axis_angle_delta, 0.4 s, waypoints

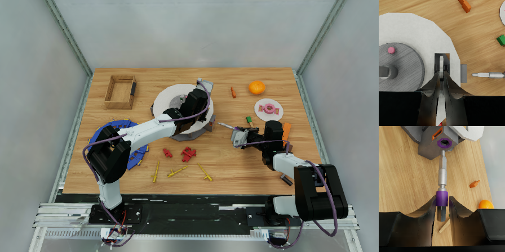R 336 -190 81, 61 69 -38, 69 -22 69, 20. L 405 -35 149, 79 -34 -52, -39 -92 0, 6. Camera -142 -3 941, 50 2 -86, 2 -100 -2

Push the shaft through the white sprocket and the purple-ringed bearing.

right position: 0.0 -0.1 0.0; rotation: -0.42 -0.29 -0.86 0.8; gripper: 0.0
left position: 0.3 -0.3 -2.1; rotation: -0.71 -0.71 0.03 1.3; gripper: 0.0
